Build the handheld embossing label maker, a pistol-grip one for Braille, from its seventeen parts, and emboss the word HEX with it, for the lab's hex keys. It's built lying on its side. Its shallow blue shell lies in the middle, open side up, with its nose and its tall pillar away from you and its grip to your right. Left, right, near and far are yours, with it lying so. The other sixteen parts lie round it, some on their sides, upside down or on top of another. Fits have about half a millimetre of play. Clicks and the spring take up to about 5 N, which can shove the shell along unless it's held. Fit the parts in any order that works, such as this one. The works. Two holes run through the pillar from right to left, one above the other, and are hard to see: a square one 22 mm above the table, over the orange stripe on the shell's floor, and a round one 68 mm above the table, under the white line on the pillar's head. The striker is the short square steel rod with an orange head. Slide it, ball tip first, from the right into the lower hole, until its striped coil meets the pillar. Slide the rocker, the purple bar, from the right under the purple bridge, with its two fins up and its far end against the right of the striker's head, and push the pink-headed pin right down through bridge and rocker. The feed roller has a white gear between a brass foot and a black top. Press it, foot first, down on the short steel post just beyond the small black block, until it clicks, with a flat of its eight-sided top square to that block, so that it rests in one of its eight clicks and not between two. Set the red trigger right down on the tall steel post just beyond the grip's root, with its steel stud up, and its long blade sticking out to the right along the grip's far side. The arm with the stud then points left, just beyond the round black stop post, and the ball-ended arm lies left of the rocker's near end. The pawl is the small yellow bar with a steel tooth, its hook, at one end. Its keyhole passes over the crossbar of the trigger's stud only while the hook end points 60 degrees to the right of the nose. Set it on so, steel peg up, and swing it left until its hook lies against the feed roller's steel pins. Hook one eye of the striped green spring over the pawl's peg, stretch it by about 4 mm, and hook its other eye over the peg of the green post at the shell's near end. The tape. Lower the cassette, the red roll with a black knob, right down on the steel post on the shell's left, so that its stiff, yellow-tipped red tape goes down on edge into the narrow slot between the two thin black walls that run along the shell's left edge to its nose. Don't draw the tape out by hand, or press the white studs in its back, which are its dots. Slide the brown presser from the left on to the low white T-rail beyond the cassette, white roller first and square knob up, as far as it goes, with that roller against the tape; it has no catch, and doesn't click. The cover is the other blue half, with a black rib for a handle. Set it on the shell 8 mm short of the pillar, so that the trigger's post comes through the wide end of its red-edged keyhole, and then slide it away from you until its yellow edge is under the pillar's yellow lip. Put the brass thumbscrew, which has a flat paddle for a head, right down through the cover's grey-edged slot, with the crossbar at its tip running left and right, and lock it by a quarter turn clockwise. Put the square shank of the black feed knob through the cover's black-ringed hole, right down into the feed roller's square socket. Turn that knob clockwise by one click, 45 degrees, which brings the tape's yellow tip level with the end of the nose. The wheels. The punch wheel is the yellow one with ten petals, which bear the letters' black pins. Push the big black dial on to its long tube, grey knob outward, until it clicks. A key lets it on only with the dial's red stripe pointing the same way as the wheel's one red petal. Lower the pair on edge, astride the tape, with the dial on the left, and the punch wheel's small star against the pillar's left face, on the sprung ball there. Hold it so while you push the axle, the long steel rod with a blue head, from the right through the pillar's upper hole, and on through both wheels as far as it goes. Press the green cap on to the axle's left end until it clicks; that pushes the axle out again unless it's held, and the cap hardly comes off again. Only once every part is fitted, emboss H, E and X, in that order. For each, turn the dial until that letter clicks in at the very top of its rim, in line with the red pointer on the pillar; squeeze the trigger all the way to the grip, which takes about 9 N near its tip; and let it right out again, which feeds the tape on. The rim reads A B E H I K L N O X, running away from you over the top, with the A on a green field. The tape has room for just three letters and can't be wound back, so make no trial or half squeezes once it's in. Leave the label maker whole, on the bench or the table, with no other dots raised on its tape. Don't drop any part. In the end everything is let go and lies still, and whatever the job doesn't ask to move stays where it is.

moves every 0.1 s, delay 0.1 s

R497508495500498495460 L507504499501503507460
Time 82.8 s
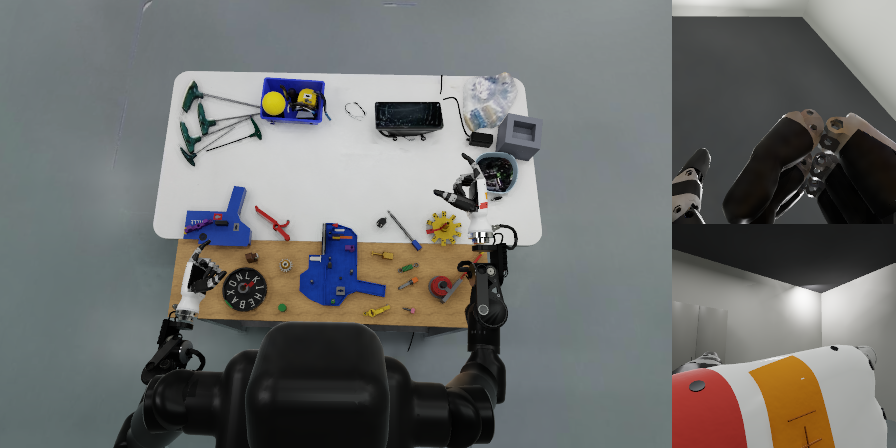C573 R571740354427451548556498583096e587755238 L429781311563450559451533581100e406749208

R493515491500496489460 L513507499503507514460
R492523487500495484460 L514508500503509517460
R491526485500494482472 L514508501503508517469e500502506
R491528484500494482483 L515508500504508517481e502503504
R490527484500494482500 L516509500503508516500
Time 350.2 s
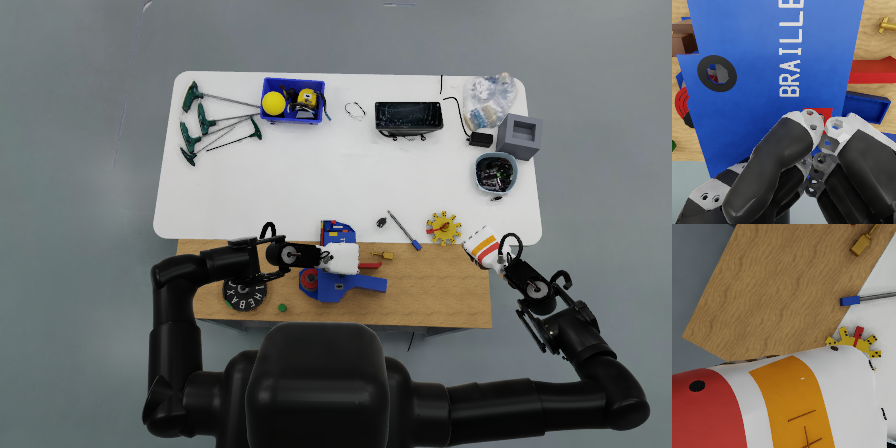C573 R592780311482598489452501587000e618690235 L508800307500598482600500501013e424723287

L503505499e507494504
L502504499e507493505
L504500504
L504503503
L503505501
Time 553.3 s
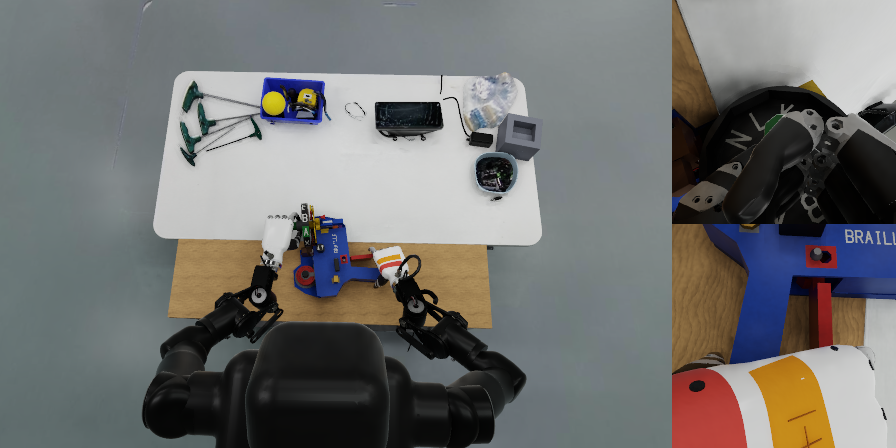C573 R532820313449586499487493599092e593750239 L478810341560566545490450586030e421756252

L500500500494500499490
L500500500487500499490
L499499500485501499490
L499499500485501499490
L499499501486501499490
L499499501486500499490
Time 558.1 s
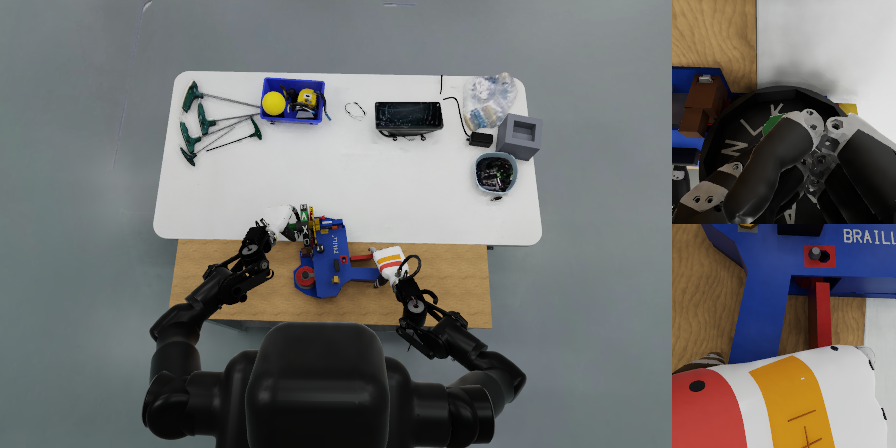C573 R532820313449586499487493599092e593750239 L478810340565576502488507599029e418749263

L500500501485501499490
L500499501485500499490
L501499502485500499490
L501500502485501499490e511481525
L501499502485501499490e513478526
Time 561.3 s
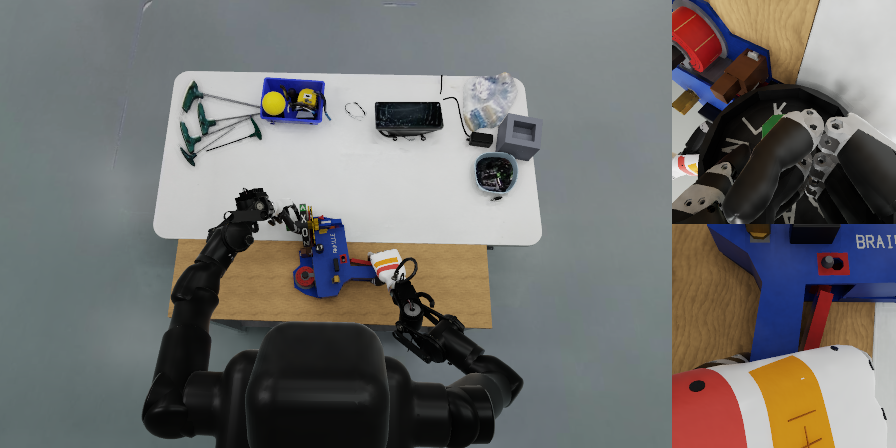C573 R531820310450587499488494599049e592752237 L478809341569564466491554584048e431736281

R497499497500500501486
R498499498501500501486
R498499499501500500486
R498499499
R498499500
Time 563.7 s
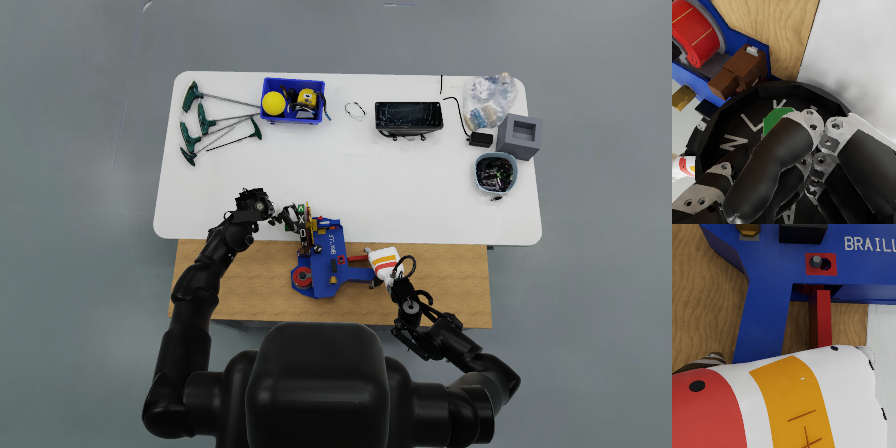C573 R529820312449586499487493599092e591752238 L478809341569564466491554584048e431736281

R504502500
R504502500
R504502500
R504502500
R503501500
R502500501
hold
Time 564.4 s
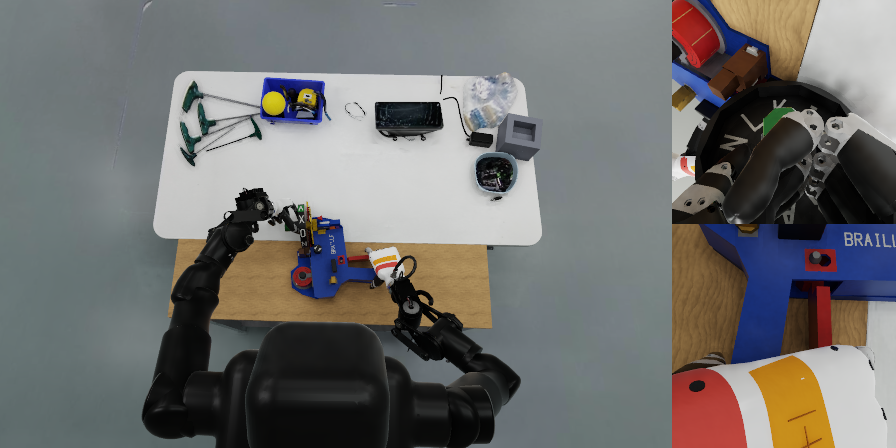C573 R530820312449586500488493599092e591752238 L478809341569564466491554584048e430736281

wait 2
R501491500 L494494503
R500481500 L488488506
R507472501500498499500 L477484505502502501500
R514468501501497498500 L471483501505505502500
R516472502502498498500 L472487499504504503500
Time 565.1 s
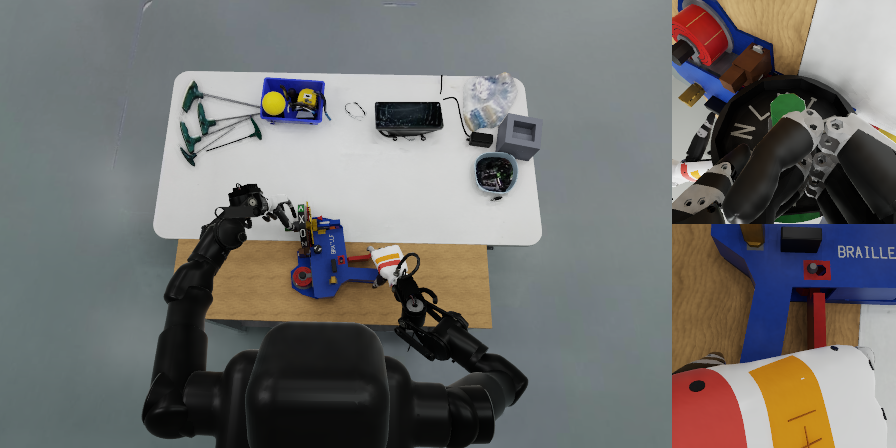C573 R532813312450587498487494599092e595750237 L474804342567565466493552585048e426734281

R521479500501496497500 L471491494504505504500e467490494
R529483500500495496500e519483492 L472491491506507504500e462488492
R534483501501495495500e520479492 L467488493508507504500
R522490499500497496500 L477494494505504502500
R522490499500496496500 L478497492505505503500
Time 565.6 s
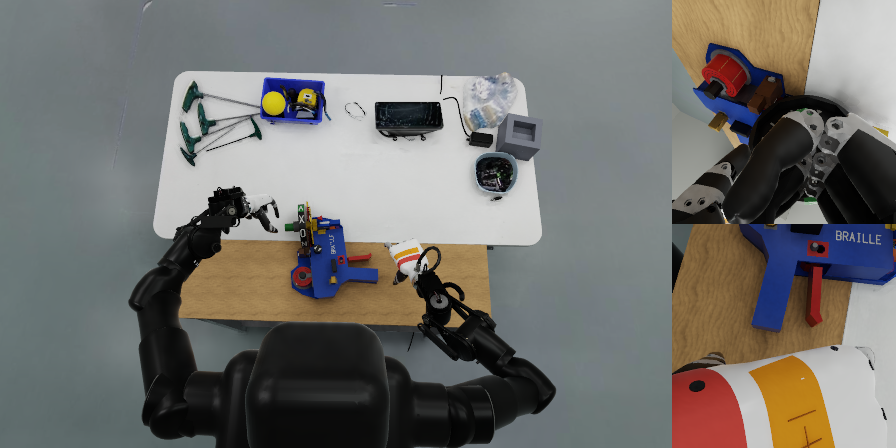C573 R546803312457590496479495598092e605739235 L460799339559573466500542591048e409730277

R527486500501494496500 L476494489506507504500
R535483501501495495500 L471492488507508504500e469484486
R522489500501497497500 L478496492504505503500e479486491
R522490500501496496500 L477492495505504503500
R527487498500495496500 L477490492507507503500
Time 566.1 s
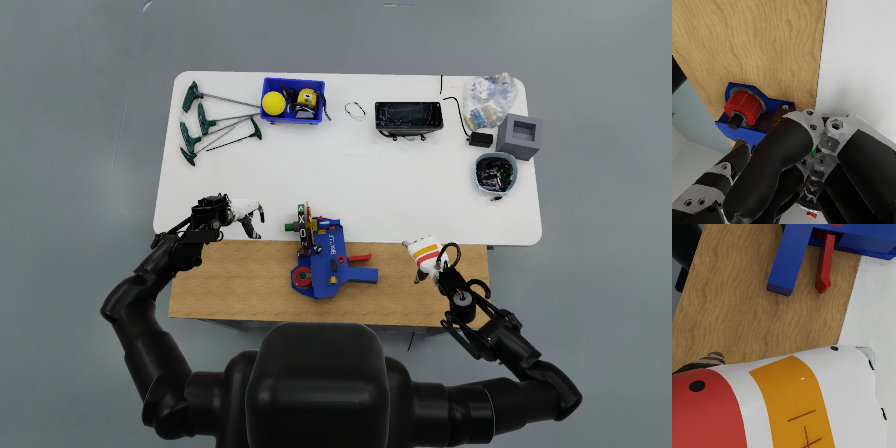C573 R557797312462592494472495596092e612730233 L452796334552579466509534593048e399726272

R535484500501495495500 L471492487507508504500
R523490500501496496500 L478496491504504503500
R523491500500497496500 L479495491504504503500
R527487499500495496500 L477493489505507504500
R535484500501495494500 L471492487506508505500
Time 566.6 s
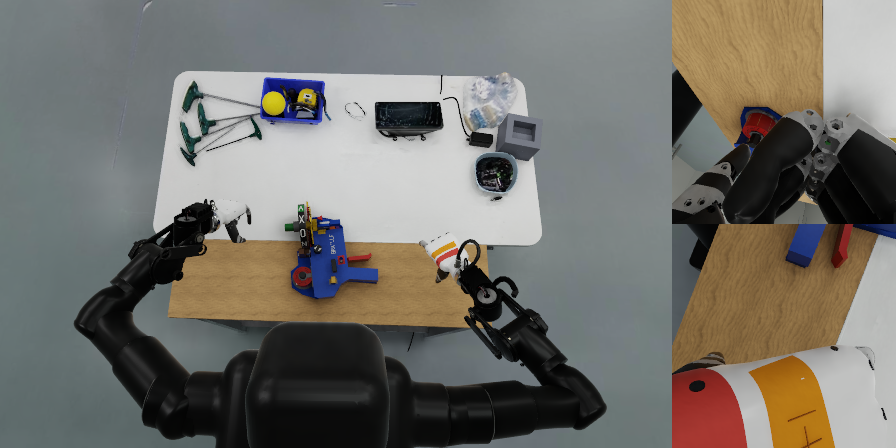C573 R571790311469595491463497593092e617718231 L441792330543585470520524595048e390720264

R524490499500497496500 L479495491504505503500
R523491499500497497500 L476495489505505503500e485481485
R527488499500495496500 L471492486508509504500
R527488500500496495500 L470488490507507505500
R521491500500497497500 L469490488506507505500
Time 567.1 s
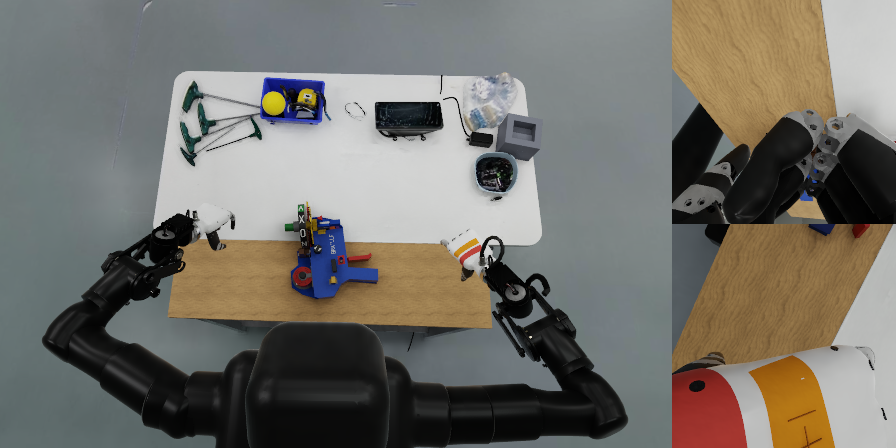C573 R583785311476597489456499590092e619708229 L430788326535590475530515594048e383712257

R518492500501497498500 L468491485508509505500
R515493500501498498500 L470493486506507505500
R511495499500498498500 L472494486505506504500
R509496500 L476493488505507503500
R508497500500499499500 L476495487504506504500
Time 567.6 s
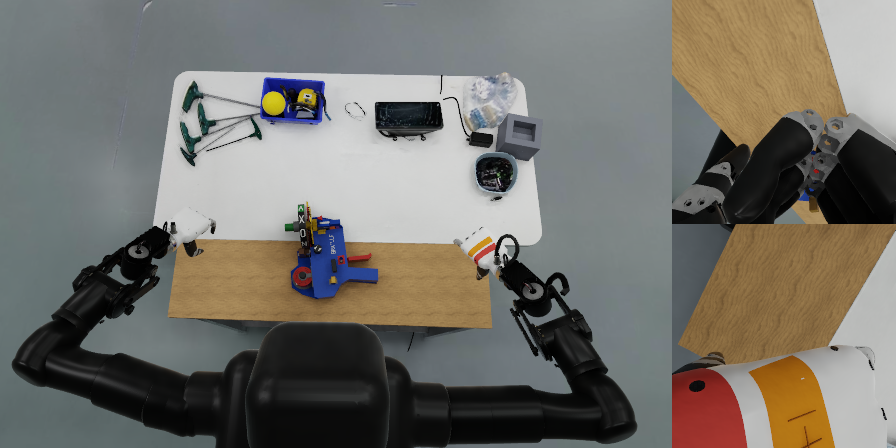C573 R591781311480597489453500588092e619702228 L418784321525595482543505590048e378703247

R504497501 L484497491502503503500
L488498493502502502500
L489497493502503502500
L489498492502503502500
L491498494502502502500
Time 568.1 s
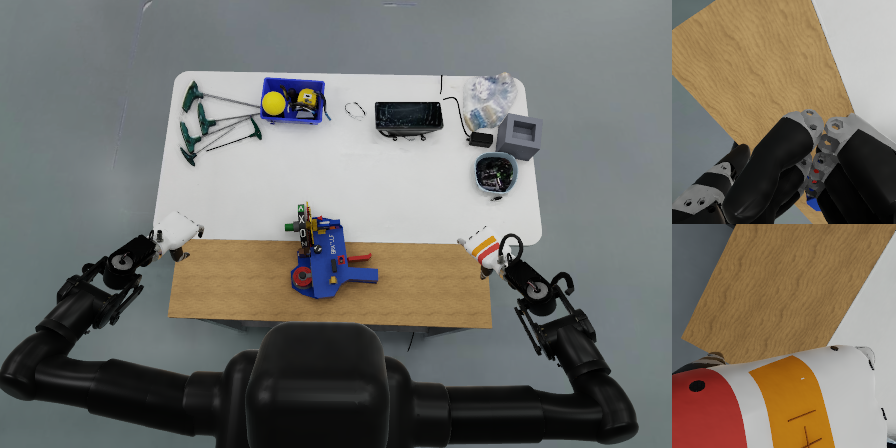C573 R592780311481598489452501588092e619701228 L411782318521597487548502588048e377698243

L494500495
L494500496500502501500
L494499495
L492499496501502501500
L492499495
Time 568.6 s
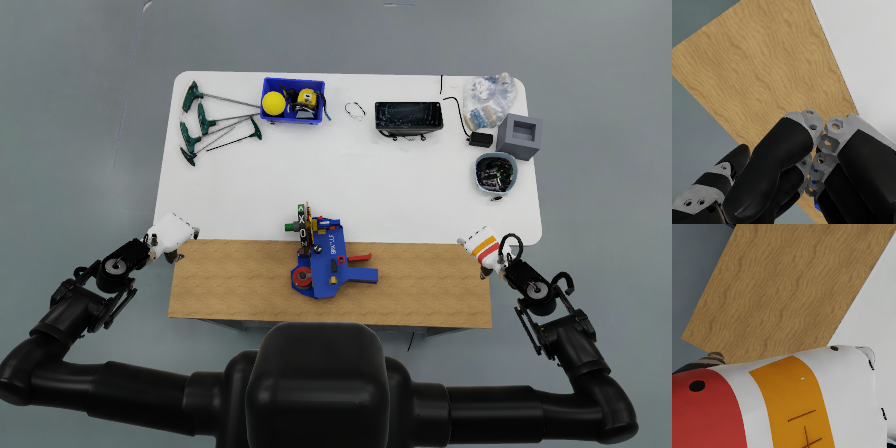C573 R592780311481598489452501588092e619701228 L408781317519598488551500586048e376696241

L494500496
L496500497
L498501498
L499501498
L499501498
L499501498
hold
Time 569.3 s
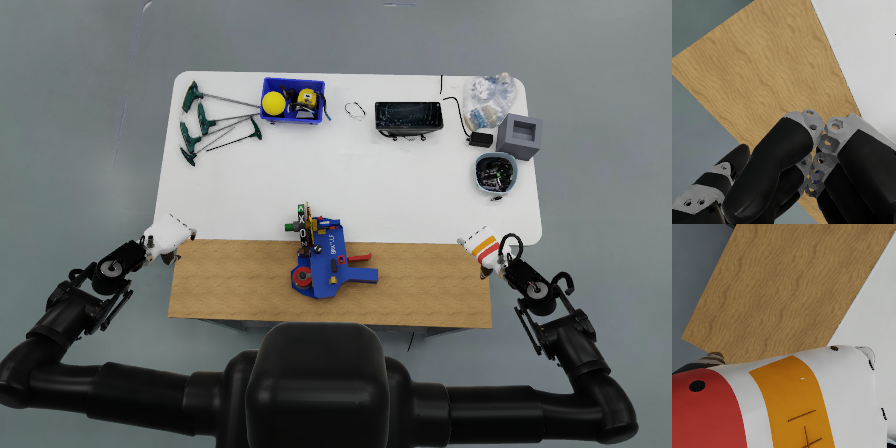C573 R592780311481598489452501588092e619701228 L407780316518598489552500586048e376695240

hold
hold
hold
hold
hold
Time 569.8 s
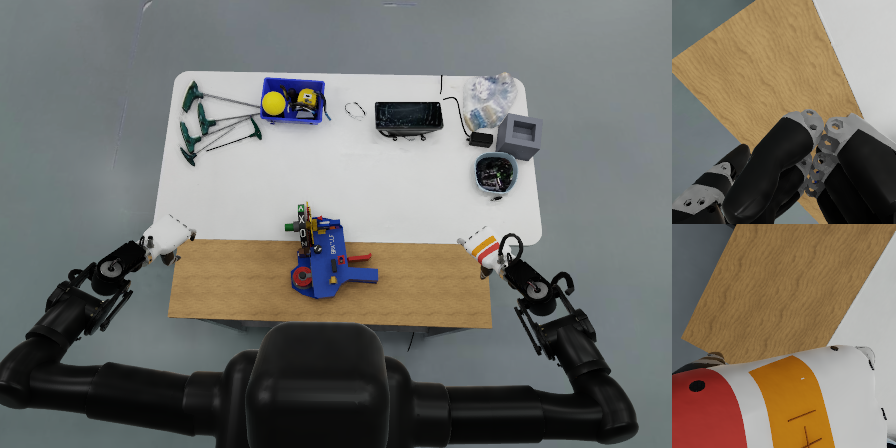C573 R592780311481598489452501588092e619701228 L406781316518598488552501586048e376695240

hold
hold
hold
hold
hold
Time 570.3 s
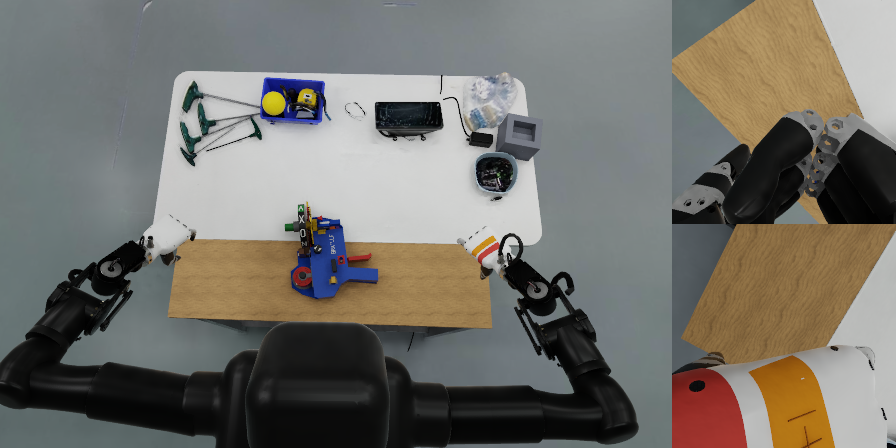C573 R592780311481598489452501588092e619701228 L406781316518598488552501586048e376695240

hold
hold
hold
hold
hold
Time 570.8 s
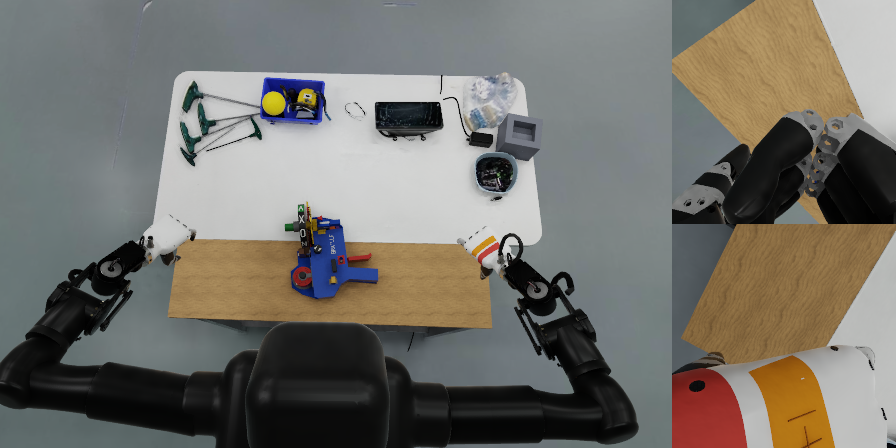C573 R592780311481598489452501588092e619701228 L406781316518598488552501586048e376695240

done
